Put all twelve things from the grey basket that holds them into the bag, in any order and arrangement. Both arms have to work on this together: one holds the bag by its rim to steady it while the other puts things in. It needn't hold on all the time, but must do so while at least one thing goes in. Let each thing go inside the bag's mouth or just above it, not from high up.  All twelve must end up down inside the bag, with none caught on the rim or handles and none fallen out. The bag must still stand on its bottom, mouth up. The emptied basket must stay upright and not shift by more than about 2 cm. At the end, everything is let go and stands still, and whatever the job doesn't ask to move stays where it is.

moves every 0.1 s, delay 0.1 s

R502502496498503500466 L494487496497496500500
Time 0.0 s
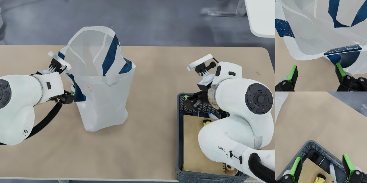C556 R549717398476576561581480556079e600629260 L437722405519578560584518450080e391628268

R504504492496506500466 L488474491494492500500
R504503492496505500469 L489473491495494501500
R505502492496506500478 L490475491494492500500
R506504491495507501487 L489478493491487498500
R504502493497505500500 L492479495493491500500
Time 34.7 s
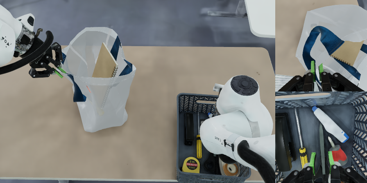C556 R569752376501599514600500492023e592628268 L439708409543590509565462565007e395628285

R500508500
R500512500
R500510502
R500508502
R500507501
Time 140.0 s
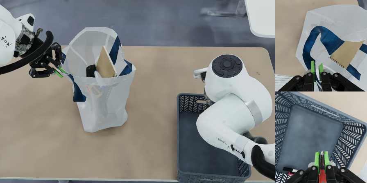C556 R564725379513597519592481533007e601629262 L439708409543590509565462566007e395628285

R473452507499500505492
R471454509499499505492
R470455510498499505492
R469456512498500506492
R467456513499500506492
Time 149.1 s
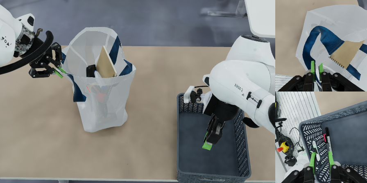C556 R554723350476589461525545586023e601628267 L439708409543590509565462566007e395628285

R512531484500494499500
R509529486500494499500
R506519492500496500500
R503514494
R501514495500498500500
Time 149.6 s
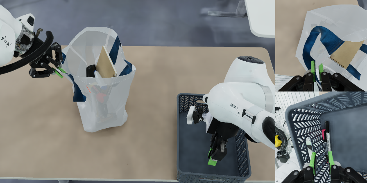C556 R558736344480589458517545588023e601628266 L439708409543590509565462566007e395628285

R501517494
R500514495500498499500
R501510497
R501508497
R501508498
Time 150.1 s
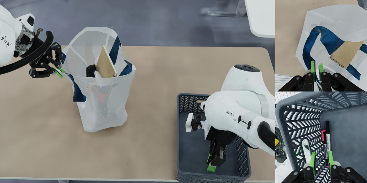C556 R558742341482589458515545588023e601628267 L439708409543590509565462566007e395628285

R501508497500499500500
R500508497
R500508497499499499500
R500504499
hold
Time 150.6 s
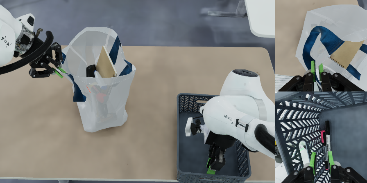C556 R559745340483589457514546588023e601628268 L439708409543590509565462566007e395628285

hold
hold
hold
R502511498500499500493
R502520497500499500492
R501524498501499500495
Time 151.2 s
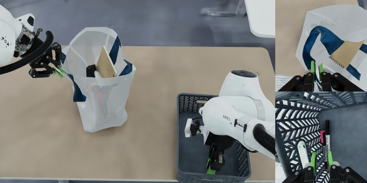C556 R559748339483588457514546588018e600628269 L439708409543590509565462566007e395628285

R499512500
R499507500
R499508499
R499512499
R499510499
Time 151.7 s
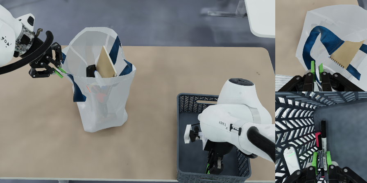C556 R560755339484589457513545588015e599628272 L439708409543590509565462566007e395628285

R498507500
R499507499
R499508500
R499508500
R498504500
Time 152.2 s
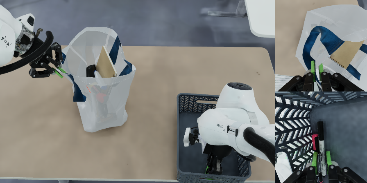C556 R560758338484589457513545588015e598628274 L439708409543590509565462566007e395628285

R498502500
hold
hold
hold
R499501500500500501484
R500501500500500500484
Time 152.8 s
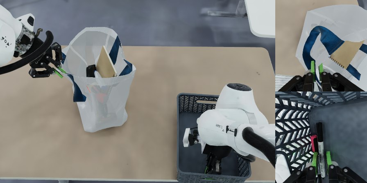C556 R559759338483589457513545588014e598628275 L439708409543590509565462566007e395628285

R500501500500500500487
R500501500500500500490
R500501500500500500490
R500501500500500500490
R501487504
R501474508500502500490
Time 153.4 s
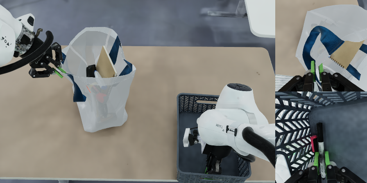C556 R559759338483589457513545588009e598628274 L439708409543590509565462566007e395628285

R500454513500504501490
R500445514500505501490
R496444516500506501490
R493447517500506501490
R487449519500508501490
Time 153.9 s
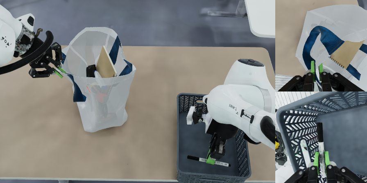C556 R557736346478589460520544588009e601628268 L439708409543590509565462566007e395628285

R484449520500509502490
R479450521501510502490
R477453522501510502490
R472457523501511502490
R470459524500512502490
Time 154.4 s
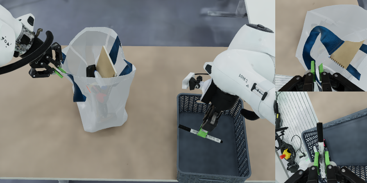C556 R547712358468589467534543584009e601628268 L439708409543590509565462566007e395628285

R468461525501512502490
R466461525502513502490
R465464526502513502490
R464467526502513502490
R468474524502511501490
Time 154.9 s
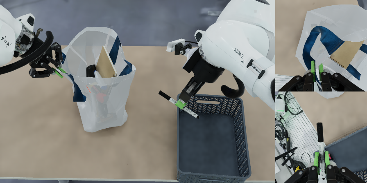C556 R529693371458588479552542575009e598628274 L439708409543590509565462566007e395628285

R472479520502509501490
R475481517501509501490
R485487511501505501490
R484488512501505501490
R479488516501507501490
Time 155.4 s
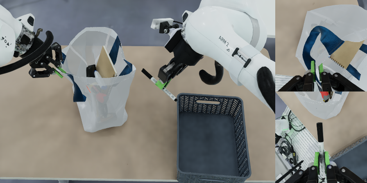C556 R517684381454588488562541567009e594628280 L439708409543590509565462566007e395628285

R471484521502508501490
R482490512501505500490
R485491513501505500490
R480490516501507500490
R470489522502508500490
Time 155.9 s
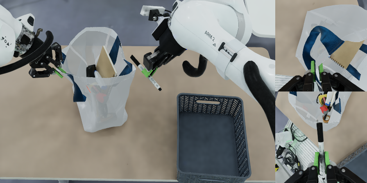C556 R506680389452588496569541560009e591629285 L439708409543590509565462566007e395628285

R481495513501505500490
R484495513501505500490
R481494516502507500490
R470495522502508500490
R481498514501505500490
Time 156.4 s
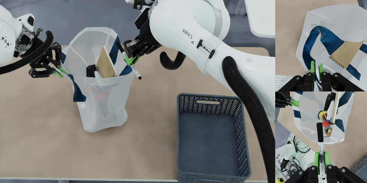C556 R493678398451587505576540552009e586631293 L439708409543590509565462566007e395628285

R484499515501504500490
R480499517502506500490
R470503522502508500490
R481502514501505500490
R487504513501504500490
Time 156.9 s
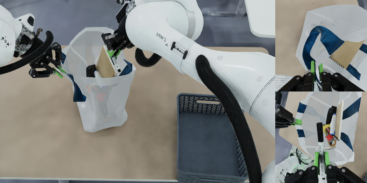C556 R480680407452587512581539545009e579635302 L439708409543590509565462566007e395628285

R484507515502506500490
R474515520502507500490
R482510513501504500490
R491510510501503500490
R492516510501504500490
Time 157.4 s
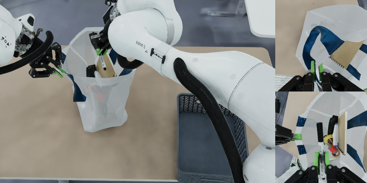C556 R471687414453586518584538538009e573639309 L439708409543590509565462566007e395628285

R485526512501505499490
R488519510501503499490
R496510505501502500490
R501508502
R499514502
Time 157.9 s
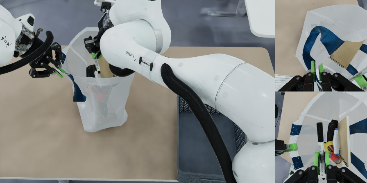C556 R466697418454586521586537534009e570642312 L439708409543590509565462566007e395628285

R498511502501501500490
R498506502
R500504501
R500504502
R500504502
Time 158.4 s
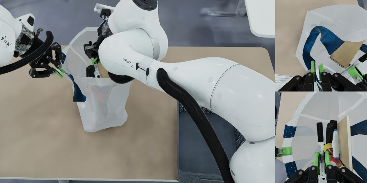C556 R465703419454586522587537533009e569643313 L439708409543590509565462566007e395628285

R500504501500501500490
R500504501
hold
R500498501
R501496501
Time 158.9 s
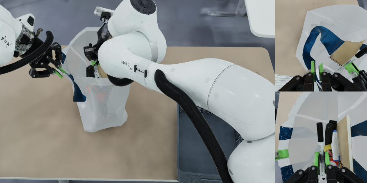C556 R465706419455586522587537532009e569643313 L439708409543590509565462566007e395628285

R501496501
R502497500
R501497500
R501498500
R501498500
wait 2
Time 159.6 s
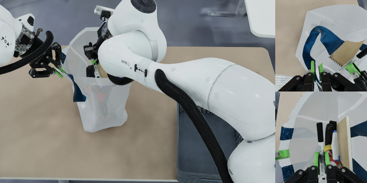C556 R465705420455586523587537532009e569643313 L439708409543590509565462566007e395628285

hold
hold
R500499500500500500514
R500498500500500500509
R509481492500499500509
R517465485499497500508
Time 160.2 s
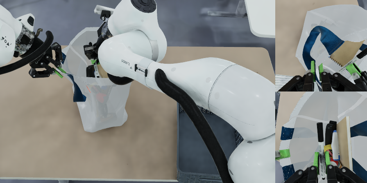C556 R465704419455586523587537532014e570642312 L439708409543590509565462566007e395628285

R529457475498494501500
R532463472498492501500
R530480476498493501500
R526487477498493501500
R524491479498493501500
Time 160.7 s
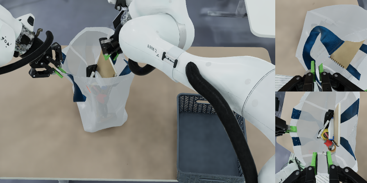C556 R480687408453587516583538540018e579634301 L439708409543590509565462566007e395628285

R516494486499495501500
R517495485498495501500
R521499482498493501500
R530496478498492501500
R519495484499495501500
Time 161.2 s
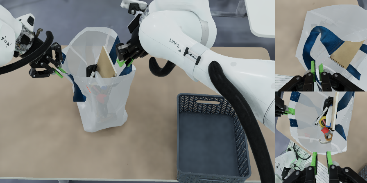C556 R491684399451587507578540548018e585631294 L439708409543590509565462566007e395628285

R516500484498495501500
R520505483498493501500
R530502477498492501500
R519498484499495501500
R516503485499494501500
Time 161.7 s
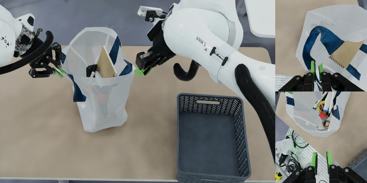C556 R504683390450587499572542555018e591629285 L439708409543590509565462566007e395628285

R520509484498492501500
R530508478497491501500
R519502485499495501500
R515506486499494500500
R518512483498492500500
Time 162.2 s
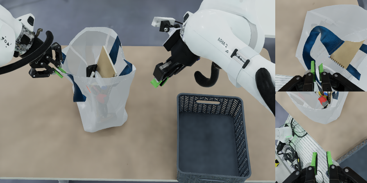C556 R514686382451587491565544562018e594628279 L439708409543590509565462566007e395628285

R528513479497491500500
R519505487499494501500
R516508486499494500500
R519514484499492500500
R527518479498491500500
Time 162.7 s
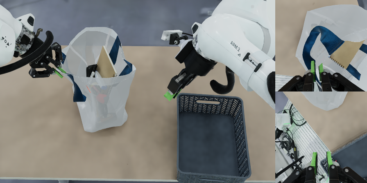C556 R525691373453586481557546568018e597628275 L439708409543590509565462566007e395628285

R517509487499494500500
R514511488499493500500
R518515486498491500500
R526521482497491500500
R517512489499494500500
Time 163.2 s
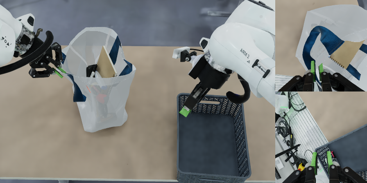C556 R536699365457586471547548574018e599628272 L439708409543590509565462566007e395628285

R514512488500494499500
R517517485499492499500
R524523481498490500500
R515514489499494500500
R513514489499494500500
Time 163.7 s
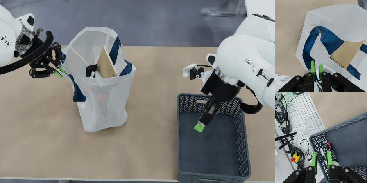C556 R546708358463585463537550578018e601628270 L439708409543590509565462566007e395628285

R515518486499492499500
R522526481498491499500
R514516490499495500500
R511516490500495500500
R513521488500493500500
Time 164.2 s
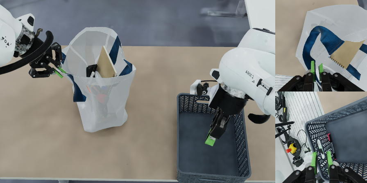C556 R554716351469585456528552581018e602628269 L439708409543590509565462566007e395628285

R517530482499492499500
R511519490500495500500
R508518491500495500500
R509523489499494500500
R511532485499494499500
